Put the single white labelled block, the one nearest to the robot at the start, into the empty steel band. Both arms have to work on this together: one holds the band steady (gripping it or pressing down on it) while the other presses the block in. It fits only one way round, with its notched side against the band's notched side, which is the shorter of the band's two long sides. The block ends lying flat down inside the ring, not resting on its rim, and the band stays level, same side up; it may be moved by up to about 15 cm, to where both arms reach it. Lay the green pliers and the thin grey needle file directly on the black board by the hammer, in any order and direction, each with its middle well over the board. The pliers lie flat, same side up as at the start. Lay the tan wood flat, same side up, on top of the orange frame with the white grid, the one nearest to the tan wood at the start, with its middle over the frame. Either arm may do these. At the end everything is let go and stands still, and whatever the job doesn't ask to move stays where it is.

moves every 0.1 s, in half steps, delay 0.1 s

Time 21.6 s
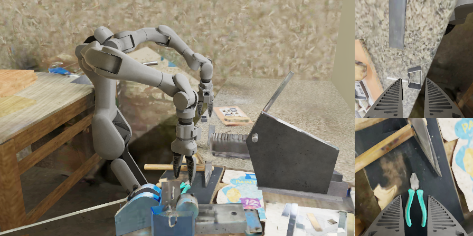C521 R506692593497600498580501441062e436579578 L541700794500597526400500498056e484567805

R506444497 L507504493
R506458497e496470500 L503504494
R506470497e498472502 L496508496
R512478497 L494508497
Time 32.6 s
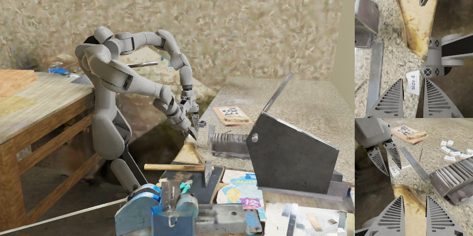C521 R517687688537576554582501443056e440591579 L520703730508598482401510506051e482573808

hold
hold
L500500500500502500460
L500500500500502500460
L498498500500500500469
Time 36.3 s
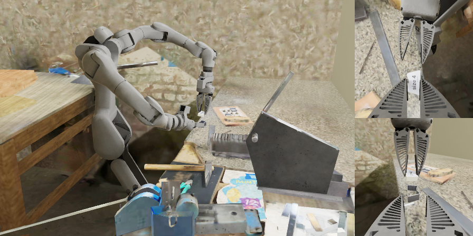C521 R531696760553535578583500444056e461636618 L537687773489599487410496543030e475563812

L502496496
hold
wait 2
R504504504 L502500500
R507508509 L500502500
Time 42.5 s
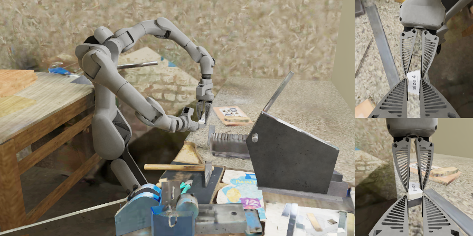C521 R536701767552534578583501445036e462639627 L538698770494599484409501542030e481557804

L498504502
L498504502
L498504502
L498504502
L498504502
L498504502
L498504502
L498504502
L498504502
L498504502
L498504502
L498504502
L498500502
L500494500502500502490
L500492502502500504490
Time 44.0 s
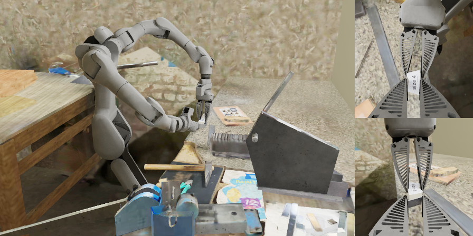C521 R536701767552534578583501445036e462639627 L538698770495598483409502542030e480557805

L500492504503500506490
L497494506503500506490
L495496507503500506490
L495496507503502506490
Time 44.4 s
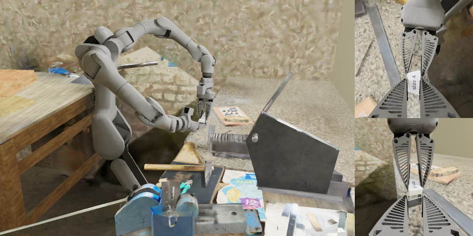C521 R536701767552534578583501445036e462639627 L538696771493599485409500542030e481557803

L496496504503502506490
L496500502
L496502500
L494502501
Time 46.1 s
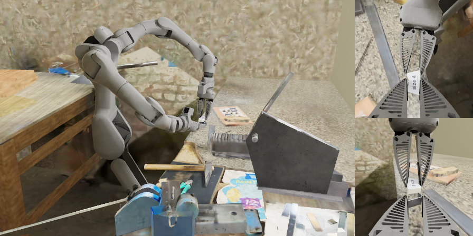C521 R536701767552534578583501445036e462639627 L538695772489598486410496543030e483557801

hold
L498502498
L496504496
L496506496
L500506498
L502508500
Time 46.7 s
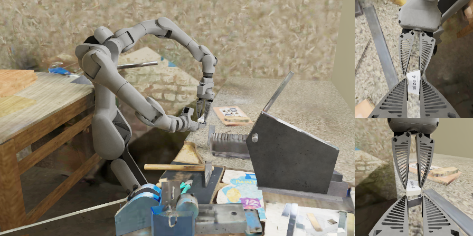C521 R536701767552534578583501445036e462639627 L537696771489598486410496543030e483557801

L500508500
L500508500
L502508502
L504506502
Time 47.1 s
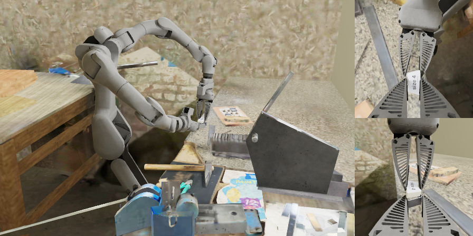C521 R536701767552534578583501445036e462639627 L537697771489598486410496543030e483557801

L506504501
L506504499
L506504497
L506504497500500496490
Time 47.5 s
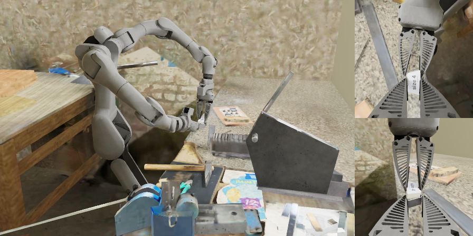C521 R536701767552534578583501445036e462639627 L537697771489598486410496543030e483558801

L504504498
L502502502499500494490
L502504502497500492490
L502504502497500492490
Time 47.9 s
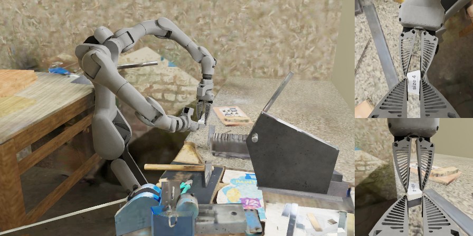C521 R536701767552534578583501445036e462639627 L537698770491599486410498543030e482558802

L502504502497500490490
L502504502497500492490
hold
hold
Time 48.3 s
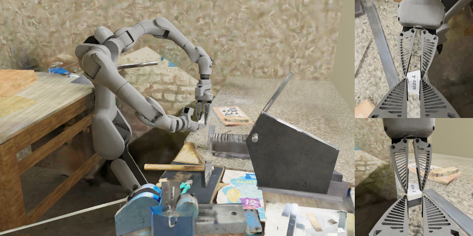C521 R536701767552534578583501445036e462639627 L537698771496599484410503542030e480557805

hold
hold
L502500500500500500514
L502500500500500500511
L502496500500500500510
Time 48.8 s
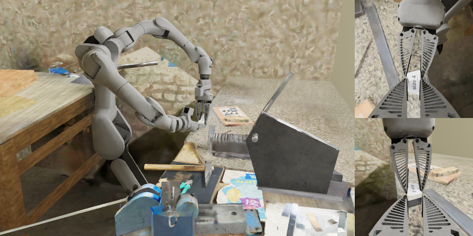C521 R536701767552534578583501445036e462639627 L537698770496599483410503543034e479557806

L500494502
L500496502
hold
hold
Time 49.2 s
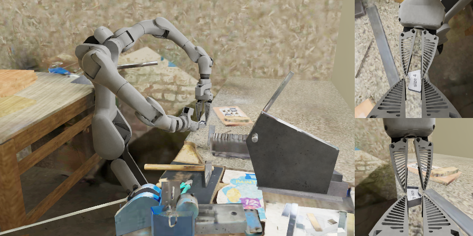C521 R536701767552534578583501445036e462639627 L538698770496599483410504543039e479557806

hold
L496498502500500500461
L492496505500500500461
L496498504502500500482
L500502502
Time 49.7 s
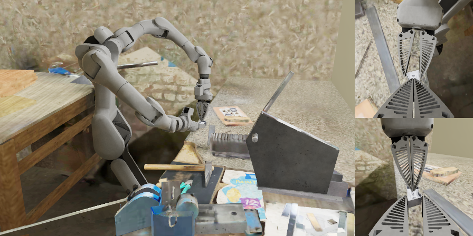C521 R536701767552534578583501445036e462639627 L537698771496598483410504543000e479557806

L502508502
L502512502
L502514502e501516506
L502512502e501516506
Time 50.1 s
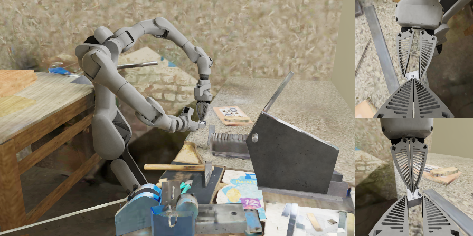C521 R536701767552534578583501445036e462639627 L537698770496599484410504543000e479557806

L495516507
L496514504
L502510504
L504506502
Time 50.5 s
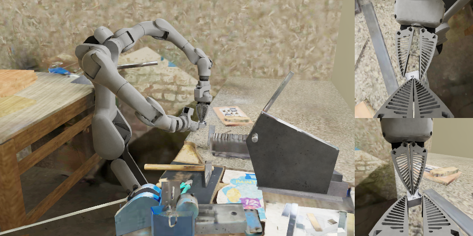C521 R536701767552534578583501445036e462639627 L536701771496599484410503543000e479559807

L504504500
L502504500
L502504500
L502504502
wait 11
R500498500500500500515 L502500502
R500498500500500500515
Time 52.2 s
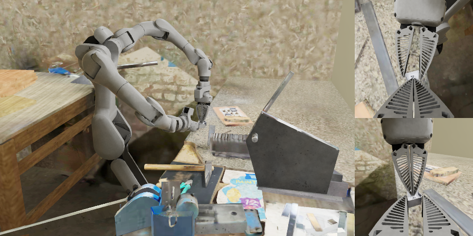C521 R536701767552534578583501445036e462639627 L536701771496599484410503543000e479560807

R500498500500500500514
R502496498 L502498500
R494490487 L502492502
R489486475 L502486502
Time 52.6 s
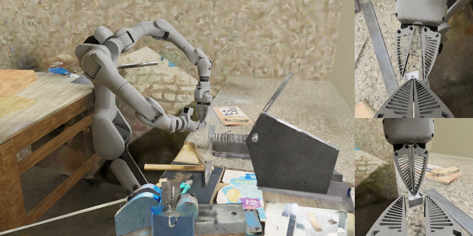C521 R534701767551535579583501445048e462639626 L536701771496599484410503543000e479559807

R488478465 L500480502
R485472459 L500478502
R489470437494502501500 L502466502
R492472414489502505500 L502454502
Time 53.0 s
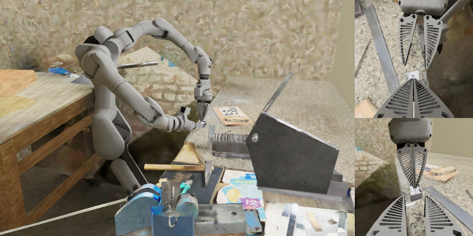C521 R530698760551536578583502445048e461636618 L536697771496599484410503543000e478558807

R500472391485502508500e484446413 L525454475506508495500
R505474379481502510500e474442410 L547460450513516492500
R502478373481502512500 L560478425519524490500
R502474373481502510500 L565498416523528489500e564492402
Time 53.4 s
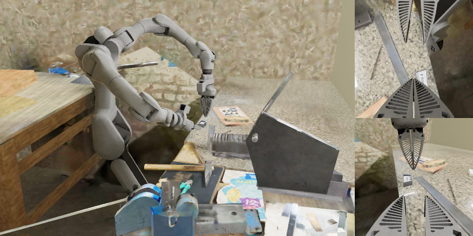C521 R527695740548549573583502445048e457625602 L543689764500599490414505550000e481553801

R504472373481502510500 L569506414525528489500
R504470373481502510500 L564512420527528489500
R506470373481502510500e450448445 L554518429521524492500
R504470373481502510500e446456454 L547520436517520492500
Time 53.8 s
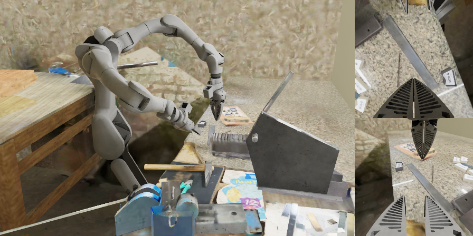C521 R525692715543562566583502444048e451611589 L558689748508600505425503566000e492553781

R499480379481502512500 L530530458512514497500
R502476391483502510500 L515538472506508499500
R509474415487502506500 L507534487
R509478433490502503500 L503526492
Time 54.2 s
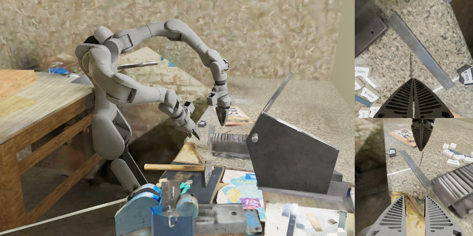C521 R523689692536574556583502444048e442603581 L564694740511599511431500572000e497557769

R506480449492502503500 L502514496
R505482457494502503500 L502506496
R508484479 L502500496
R509488495
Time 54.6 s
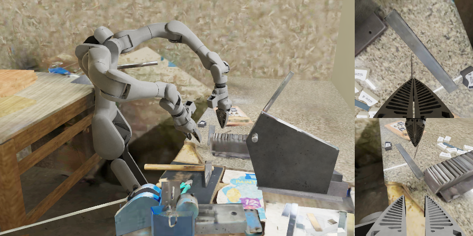C521 R522688682534578552582502443048e439600580 L564697740511599511431500572000e497559768

R508490501
R506492501
R506492501
R506492503
R506492503
R506492503
R506492503
R506492503
R506492501
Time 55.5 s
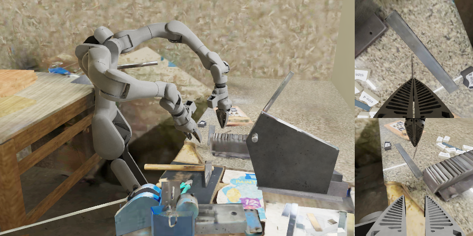C521 R523687682534578552582502443048e439599579 L564697739511599511431500573000e497559768

R504494502
R502496502
R502496502
R502496502
hold
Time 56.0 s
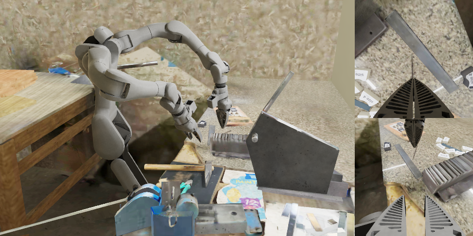C521 R523686682535578552582502443048e439599579 L564697739511599511431500573000e497559768

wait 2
L502506500500500500515
L504512502500500500515
L504518502500500500512
L504522500
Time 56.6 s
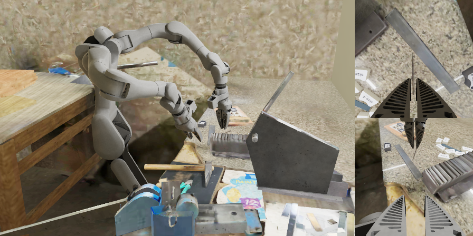C521 R523686682535578552582502443048e439599579 L565698740512599511431500572014e498560767

L502522500
L500520500
L498518500
L498516500
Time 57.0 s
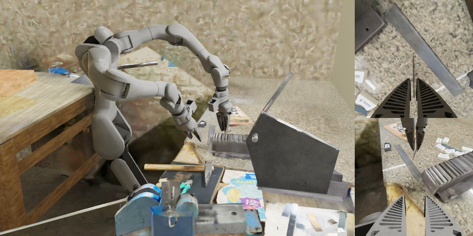C521 R523686682535578552582502443048e439599579 L566702739512599511431500572014e499563766

L498512500
L498510500
L500508502
L500506502
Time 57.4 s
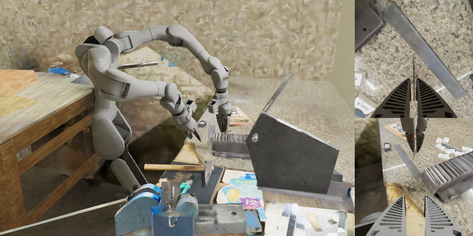C521 R523686682535578552582502443048e439599579 L566704739512599511431500572014e499564766

hold
hold
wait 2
L498502500500502500500
L498504500
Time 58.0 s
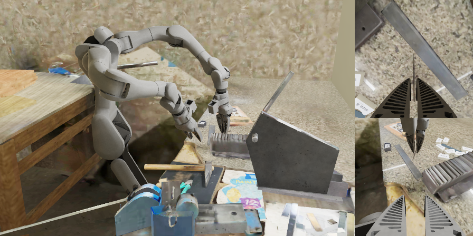C521 R523686682535578552582502443048e439599579 L566704739512599511431500573014e499565765

L498504500
L498506500
L498504502
hold
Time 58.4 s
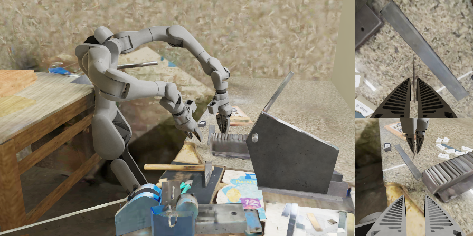C521 R523686682535578552582502443048e439599579 L566705739512599511432500573014e499565765

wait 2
L500502502502502500495
L500502502502502500495
L500502500500500500493
L500498502500498500495
L498496502
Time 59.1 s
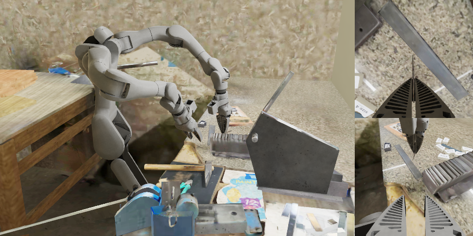C521 R523686682535578552582502443048e439599579 L565705739512599511432500574003e499565765

L498496500
hold
L498498502500500500504
hold
hold
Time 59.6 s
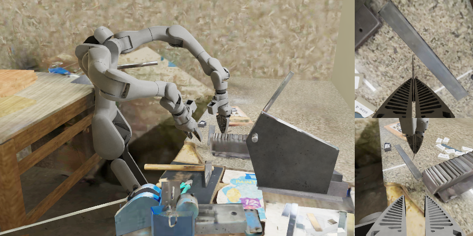C521 R523686682535578552582502443048e439599579 L565705739512599511433500574003e499565765

hold
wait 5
R498498484496500500500 L500492500
R496496468494500503500 L500484500
R497496458492500505500 L500472500
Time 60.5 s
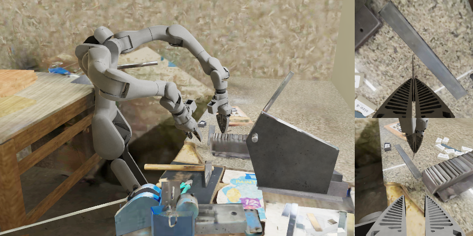C521 R523686680534579551582502443048e438599579 L565704740512599511433500574003e499564766

R501496454492500505500 L498464500
R499496442491500505500 L480450486498502498500
R498494430489502505500 L463440472496506496500
R499492420487502508500 L436456453493510491500
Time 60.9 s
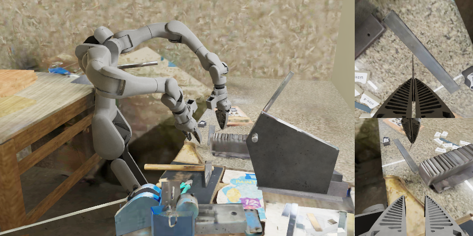C521 R522684672531582548582502443048e436596578 L563696738513599511434500575003e497558769

R498490414485502508500 L414476435490514485500
R500490409485502508500 L400484431490518483500e475466545
R498490408485502508500 L402484431492518483500e482480536
R498488408485502510500 L401490429490518485500
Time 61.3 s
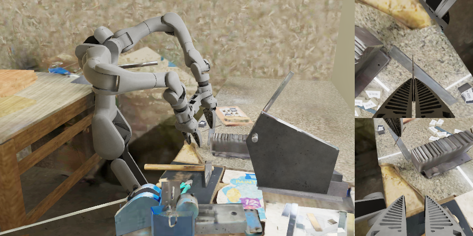C521 R520683656526588540582502443048e434594577 L545691726524597503443511581003e492549775

R496488408485502510500 L403492424490520487500
R498488410485502508500 L410490416491520489500
R494488410485502510500 L417492407491520489500
R492490410485502510500 L426498398491520493500
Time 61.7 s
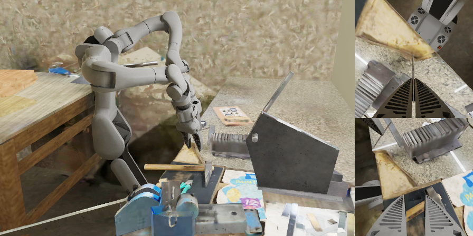C521 R520680638520593531582502443048e433591577 L528689709533594492455523587003e491547774

R494490410485504510500 L432502395492522497500
R492490410485504510500 L443504390492522501500e520534449
R492490410485502510500e500502500 L453504385494520503500e520538449
R492490412487502510500e502504500 L465506383494520505500
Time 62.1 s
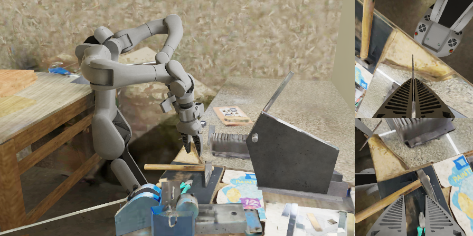C521 R519677621514597521582500442048e432590576 L517687686534592481470530590003e495551764

R482500415487504513500 L469506381493522507500
R484498415487502511500 L470504379493522507500
R495488416485502510500 L470502379494520505500
R497488418487502510500 L470502377494520505500
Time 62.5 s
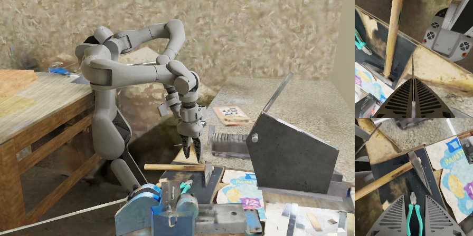C521 R516676603506599511581501441048e433589576 L512686661528592471481535592003e496556753

R497488422487500508500 L470502375492522505500e504544443
R496488426489500507500 L470502377492522505500e502550447
R496488432489500507500 L467508381493520507500
R498492444491500505500e508478501 L469512385495520507500
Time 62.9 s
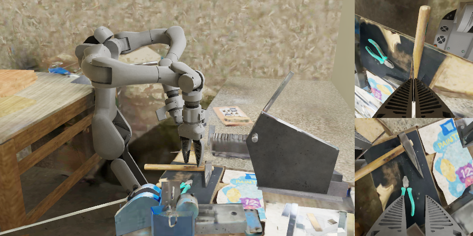C521 R515673588500600503581502441048e434588577 L508685636521590462493540592003e496563741

R501492456492500505500e506476501 L469518389494520505500
R514480460492500499500 L475540418496516502500
R506488463492500501500 L478558444496510502500e494564460
R498494466494500503500 L483560474498506502500e498560480
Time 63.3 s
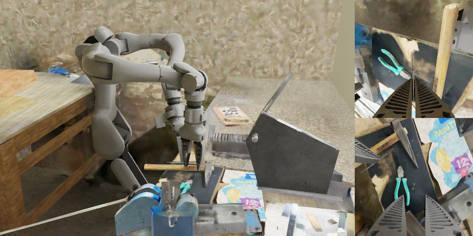C521 R514672579497600498580501441048e435584577 L505690617516589457503543590003e494570730

R502490466494500503500 L483556492
R504492479 L490544497
R505494493 L492534497
Re504478502 L492526497
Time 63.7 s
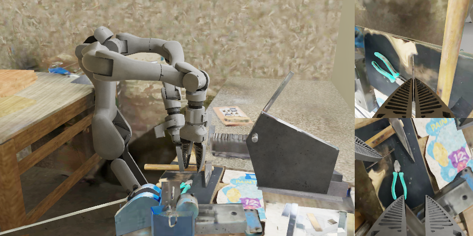C521 R514671574496600495580500441048e436582577 L504698615514589457504543590003e493578727

Re502472502 L492522497
R515486494 L494518497e502524502
R509492495 L494514499e502524504
R502500496 L492512503
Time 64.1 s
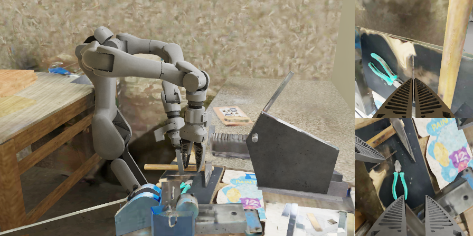C521 R514671574495600495580501441048e436578577 L504703614514589456505544590003e493582726

Re502488502 L496506500
Re502488502
R509492495 L496502500
R506498497 L494502501
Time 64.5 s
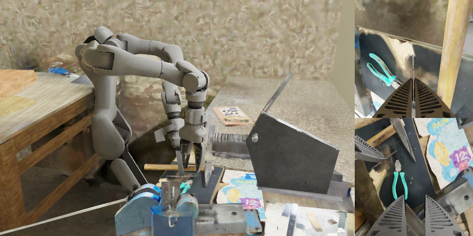C521 R513671574495600495580501441048e436577577 L504703615514589456504544590003e493583727

L494502501
L494502501
L496502500
hold
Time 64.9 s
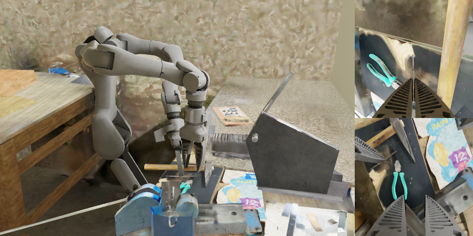C521 R514671574495600495580501441048e436577578 L503704615514589456504544590003e493583727

hold
hold
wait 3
L500498500500500500516
L500498500500500500516
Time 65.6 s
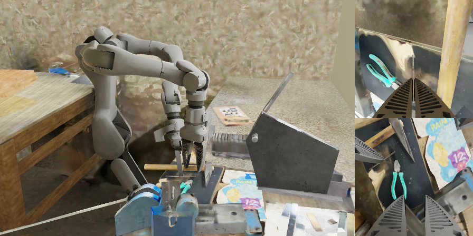C521 R514671574496600495580500441048e436577578 L503704615514589456504544590005e493583727

L500494500500500500511
L500490500
L500482500
L500478500
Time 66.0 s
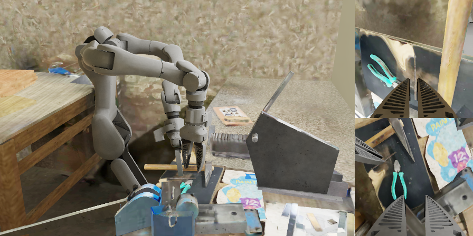C521 R514671574495600495580500441048e436577578 L503702614514589456504544590018e494582727

L500460502
L500442504e510478521
L498426514e514470533
L495424525
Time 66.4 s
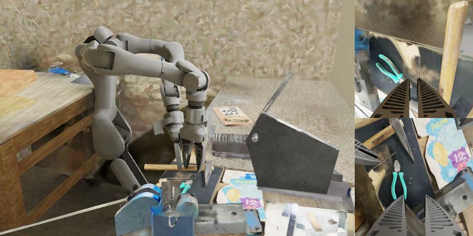C521 R514671574495600495580500441048e436577578 L502693615513589456505544590018e495578730

L495434525
L495446523
L496464517
L499474512
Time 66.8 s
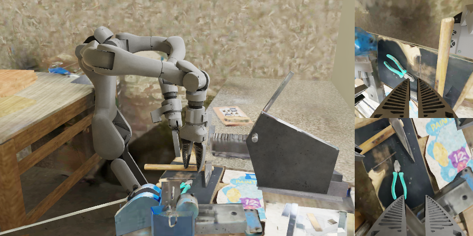C521 R514671574495600495580501441048e436577578 L500681619513589456505544590018e497572736

L499488508
L500494504
hold
hold
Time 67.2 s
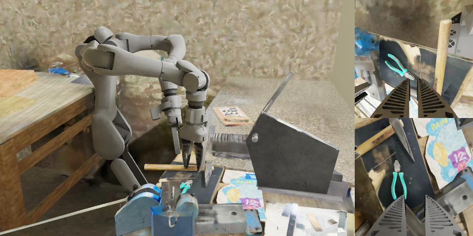C521 R514671574495600495580501441048e436577578 L500679620514589456505544590018e497570737

hold
hold
hold
hold
hold
